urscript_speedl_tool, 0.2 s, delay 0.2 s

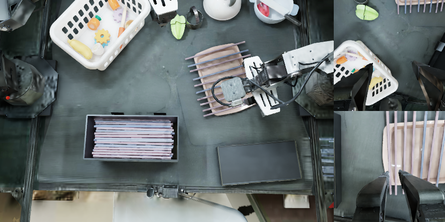R 197 741 193, -22 97 -6, -28 0 96, 13. L -35 570 364, 4 100 2, 27 1 -96, 61. Camera 838, -3 98 21, 100 3 0

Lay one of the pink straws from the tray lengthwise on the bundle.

speedl(in_tool([0.000, 0.000, 0.001, 0.00, 0.00, 0.00]), a=5) # right
rq_move(203) # right
speedl(in_tool([-0.033, -0.009, -0.017, 0.00, -0.01, 0.01]), a=5) # left
rq_move(2) # left
